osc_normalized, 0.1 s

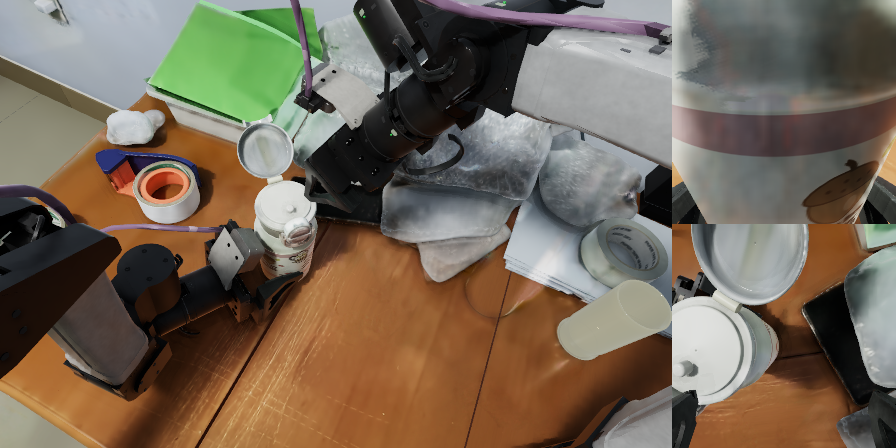R 358 -99 187, 29 38 -88, 69 -72 -8, 89. L 335 -26 35, 38 -91 -13, -92 -39 1, 75. Camera 55 3 564, 51 -19 -84, -20 -97 10

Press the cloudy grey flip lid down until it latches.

[0.028, -0.016, -0.022, 0.067, -0.040, 0.094, -1.00, 0.000, 0.000, 0.000, 0.000, 0.000, 0.000, 0.25]
